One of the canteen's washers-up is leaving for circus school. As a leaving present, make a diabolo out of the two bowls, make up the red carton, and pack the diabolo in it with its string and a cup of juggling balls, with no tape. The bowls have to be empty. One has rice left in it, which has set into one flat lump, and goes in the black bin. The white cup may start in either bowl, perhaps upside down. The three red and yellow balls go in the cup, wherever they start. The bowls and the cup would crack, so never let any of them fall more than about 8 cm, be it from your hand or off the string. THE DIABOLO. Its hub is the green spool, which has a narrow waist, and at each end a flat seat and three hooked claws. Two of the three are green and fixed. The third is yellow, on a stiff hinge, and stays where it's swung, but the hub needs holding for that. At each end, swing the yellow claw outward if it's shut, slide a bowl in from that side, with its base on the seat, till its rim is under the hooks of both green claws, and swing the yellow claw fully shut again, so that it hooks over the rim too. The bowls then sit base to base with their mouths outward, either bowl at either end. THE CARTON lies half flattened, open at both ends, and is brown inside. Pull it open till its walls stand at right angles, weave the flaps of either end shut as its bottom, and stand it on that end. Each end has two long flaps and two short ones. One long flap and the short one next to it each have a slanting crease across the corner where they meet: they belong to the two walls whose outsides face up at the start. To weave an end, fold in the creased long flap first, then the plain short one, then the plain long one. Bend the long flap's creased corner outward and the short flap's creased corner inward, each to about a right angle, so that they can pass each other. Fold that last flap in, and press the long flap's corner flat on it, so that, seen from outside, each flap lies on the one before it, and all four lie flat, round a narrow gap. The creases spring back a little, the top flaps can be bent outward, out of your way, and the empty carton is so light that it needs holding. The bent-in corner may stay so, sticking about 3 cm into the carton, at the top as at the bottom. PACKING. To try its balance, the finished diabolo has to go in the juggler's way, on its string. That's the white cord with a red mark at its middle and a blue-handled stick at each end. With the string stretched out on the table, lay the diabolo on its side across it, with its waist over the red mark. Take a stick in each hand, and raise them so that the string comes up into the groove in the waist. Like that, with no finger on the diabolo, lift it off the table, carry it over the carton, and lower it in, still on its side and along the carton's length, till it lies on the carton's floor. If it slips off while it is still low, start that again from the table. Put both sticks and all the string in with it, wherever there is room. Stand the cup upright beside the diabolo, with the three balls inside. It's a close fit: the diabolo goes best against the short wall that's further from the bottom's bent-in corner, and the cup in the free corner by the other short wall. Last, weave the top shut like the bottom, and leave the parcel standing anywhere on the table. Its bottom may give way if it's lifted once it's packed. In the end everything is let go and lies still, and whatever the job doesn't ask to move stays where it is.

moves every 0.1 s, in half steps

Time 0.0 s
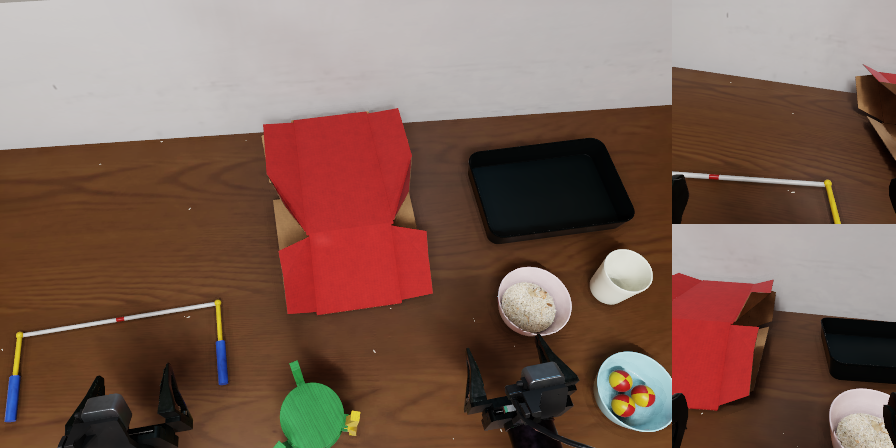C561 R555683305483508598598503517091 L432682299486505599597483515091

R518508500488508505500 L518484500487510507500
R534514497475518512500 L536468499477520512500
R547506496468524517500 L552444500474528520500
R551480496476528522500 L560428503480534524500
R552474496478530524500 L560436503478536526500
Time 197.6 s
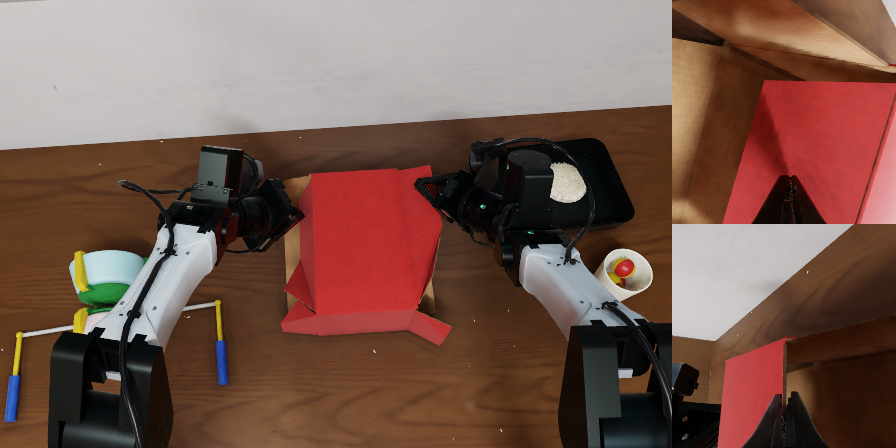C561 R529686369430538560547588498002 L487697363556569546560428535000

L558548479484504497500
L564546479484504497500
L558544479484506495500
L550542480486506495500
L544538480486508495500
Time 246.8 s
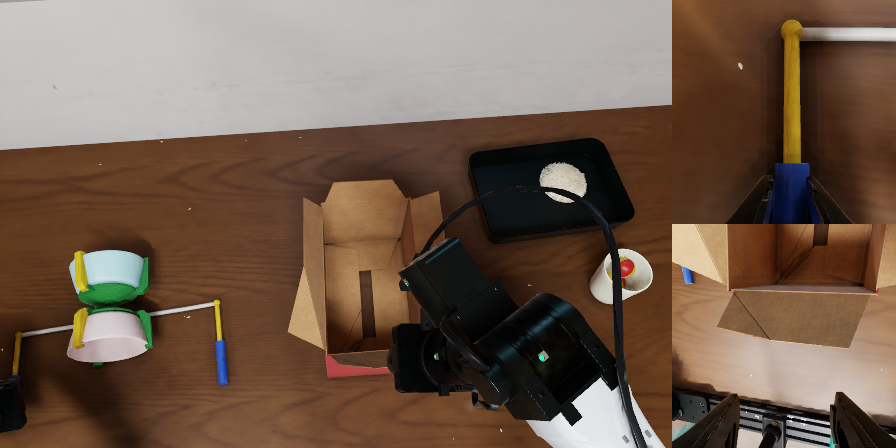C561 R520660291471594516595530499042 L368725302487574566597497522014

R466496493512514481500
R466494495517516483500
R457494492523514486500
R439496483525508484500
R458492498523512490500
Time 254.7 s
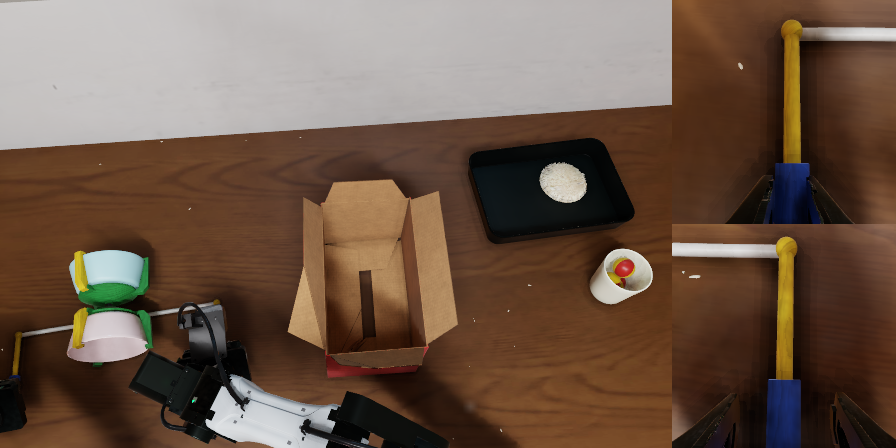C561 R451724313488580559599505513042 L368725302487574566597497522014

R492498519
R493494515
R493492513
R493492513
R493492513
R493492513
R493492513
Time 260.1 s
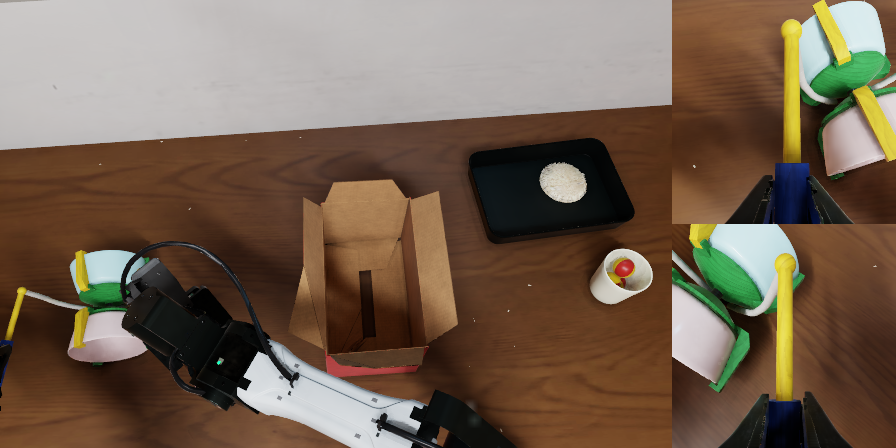C561 R440688320450568554575504566014 L385686306510562578600493493014

R493388493509494517490 L507416511515504507490
R495382492507494517490 L505412510515504507490
R497382490507496517490 L505412510515502507490
R499390490507496517490 L503424508515502507490
R501394490507496517490 L503430508513502507490
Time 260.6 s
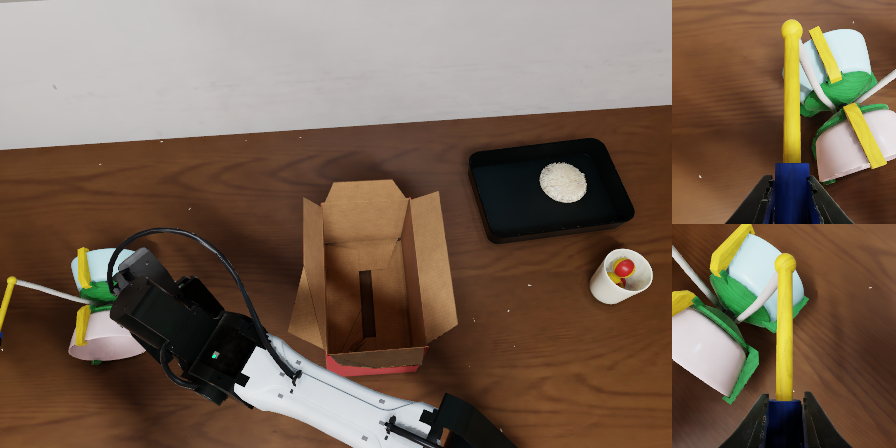C561 R438681320448566554574504567014 L386678307510560579599493492014

R503404490507498517490 L503436508513502507490
R503410490507498517490 L501442508513502509490
R503414490505498516490 L501450508513502507490
R503416490505498516490 L503452506513502507490
R503416490507498517490 L503452506513502507490
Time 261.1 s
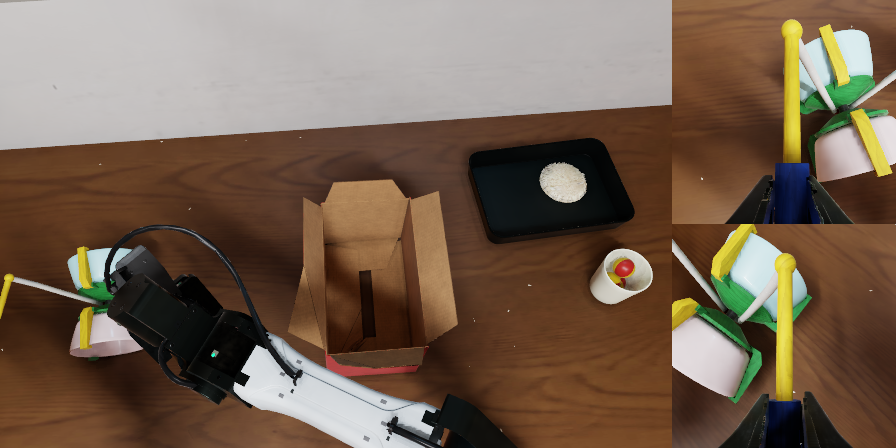C561 R438679320448566554574504567014 L386676307511560579599493492014

R505418490507498517490 L503452506513502507490
R505418490507498515490 L501452506513502507490
R505418490507498515490 L501452506513502507490
R505418490507500517490 L501452506513502507490
R505418490505500516490 L501452506511502507490
R505418490505500516490 L501452506511502507490
R505418490507500517490 L501458506511500507490
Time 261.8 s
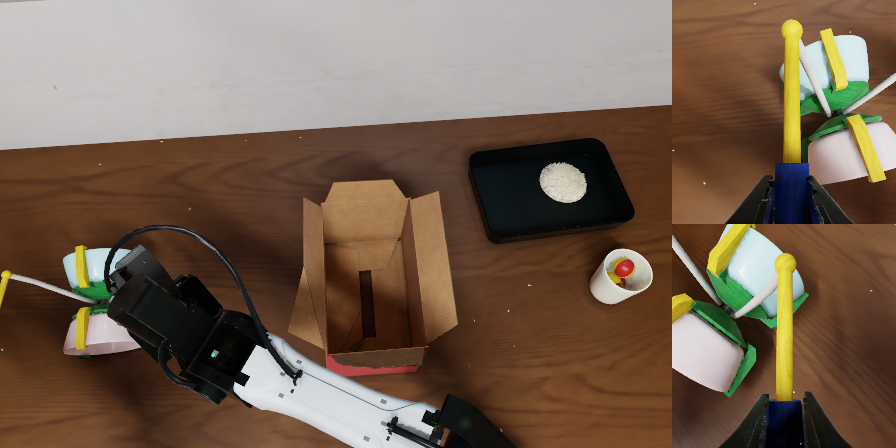C561 R438679320448566554574504567014 L386674307510559580599494491014

R505418490507498517490 L502466504509500507490
R505418490507498517490 L502470504510500505490
R505418490505500516490 L502472504508500505490
R505418490505500514490 L502474504508500505490
R505418490505500516490 L502474504508500505490
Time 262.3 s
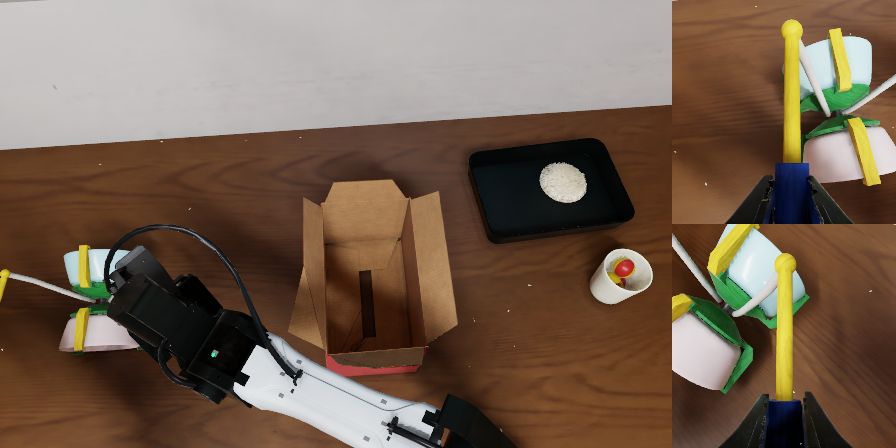C561 R438679320448566554574504567014 L386673307510558581599495492014

R505418490507498517490 L502474504508500505490
R505420490507498517490 L502474504508500505490
R505420490505500514490 L502474504508500505490
R507422491505500514490 L502478504508502503490
R505422490505500514490 L502484504
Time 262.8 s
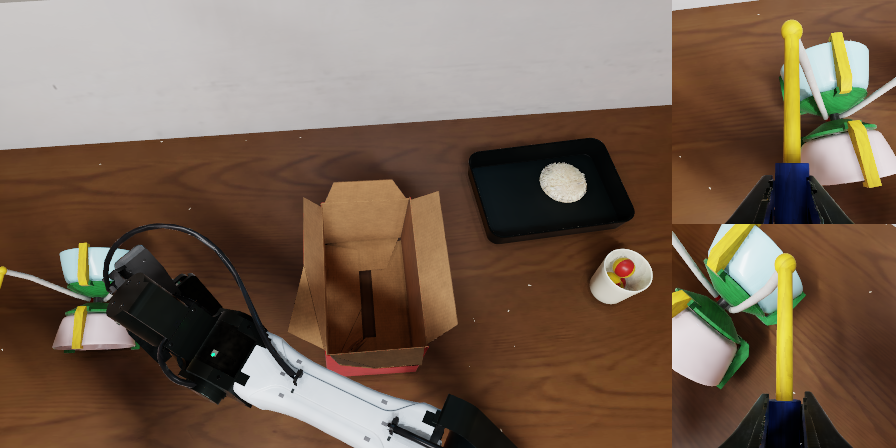C561 R438679320448566554574504567014 L387671307509557582600496492014

R505422490507500517490 L500490504
R505422490507498517490 L498492502
R505422490505500514490 L498492502
R507426489505500514490 L496494502
R507424489505500514490 L496494502
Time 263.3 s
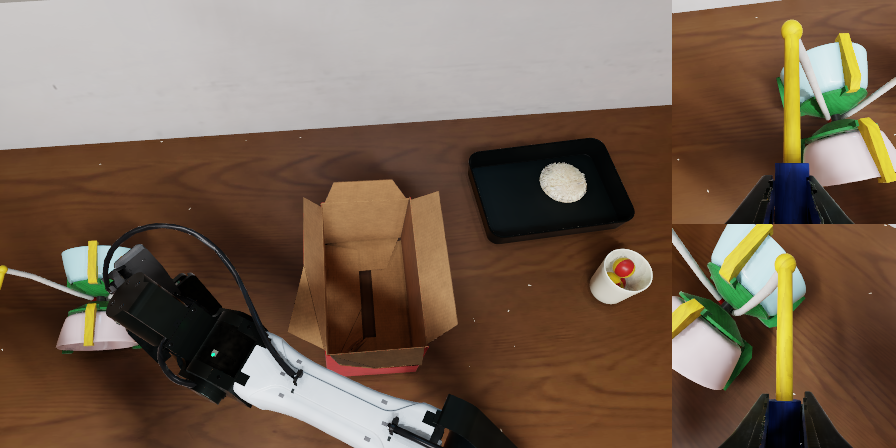C561 R438678320447566554574504567014 L387671307510556582600496491014

R507424491505500514490 L496494502
R507424491505500514490 L496494502
R507412491505500514490 L498486502508500501490
R507402493505502514490 L502478500516500499490
R511380493508502519490 L512464503516502499490
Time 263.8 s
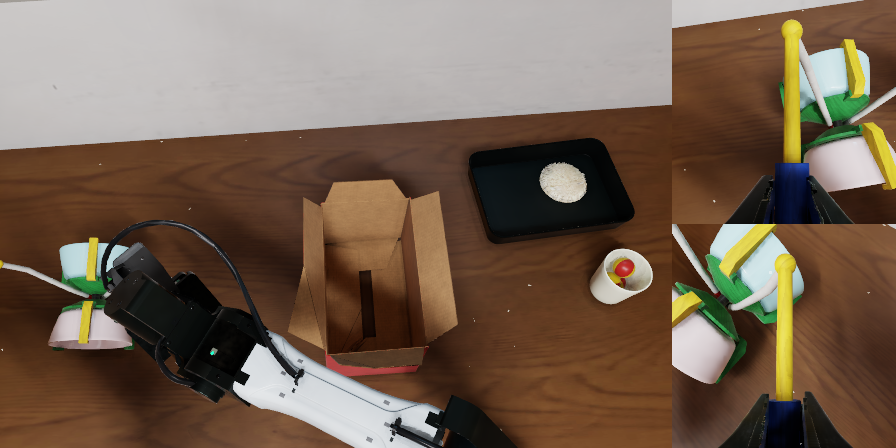C561 R438676320447566554574504567014 L387668309509552585599499490014

R515368493510504521490 L522460498512502495490
R527358490510506519490 L528454498509502493490
R533340491512508521490 L530444503509502493490
R529354492512508523490 L520452504506502497490
R533346491514508525490 L528444506508504497490
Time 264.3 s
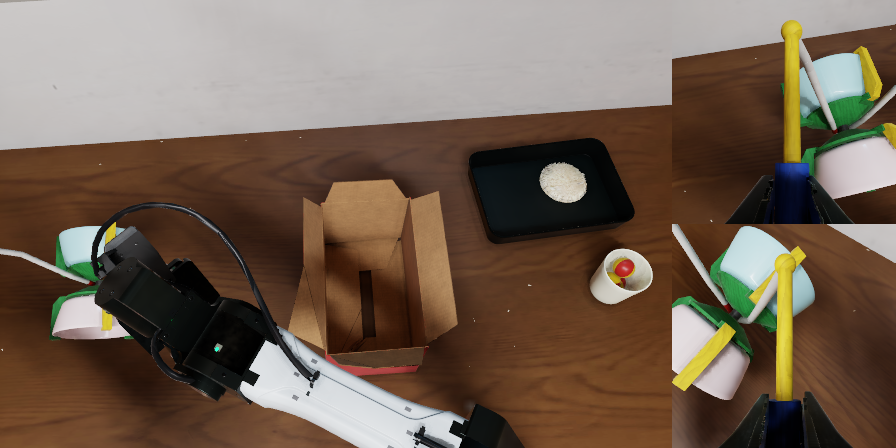C561 R440664320446563556575504566014 L390658309511546588599498489014

R541344489514510523490 L534442507508504495490
R547338490514512523490 L542432508508504495490
R541356491512510523490 L532448505506504497490
R545356490514510525490 L534448507506504495490
R553362491512510523490 L536452507507504493490
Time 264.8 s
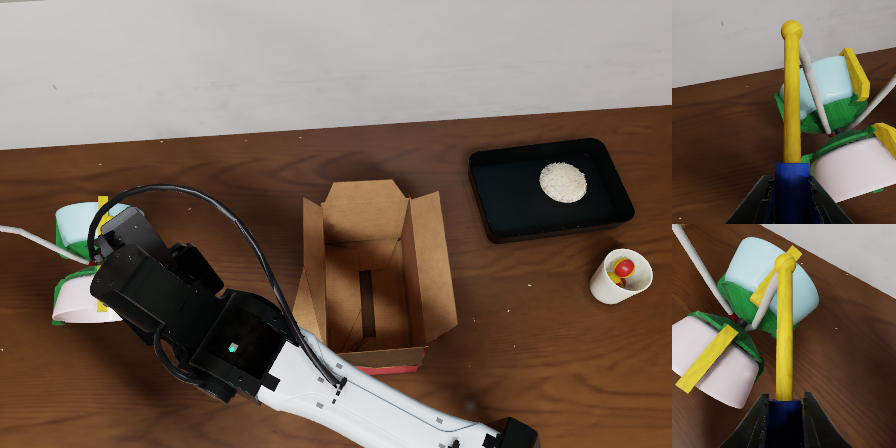C561 R443652320446558561577504564014 L396646310514541590599499486014

R561360489512512521490 L545446510507504493490
R569354492514512523490 L553440509506504495490
R561372493514512523490 L540460505504502494490
R569374494514512523490 L540464505503502492490
R583376497512514521490 L549464510503502492490
